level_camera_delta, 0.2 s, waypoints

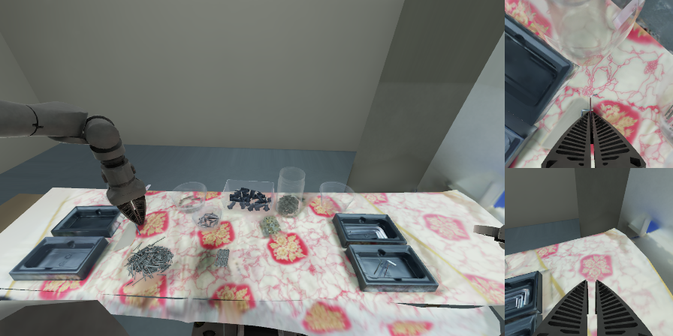R 594 420 352, 28 65 71, 93 0 -36, 12. L -392 541 497, 0 100 0, 78 0 63, 1. Base. Camera 557, 0 54 84, 100 0 0

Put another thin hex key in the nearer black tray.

R500500500500500500501 L501500500500500500501 B500500500
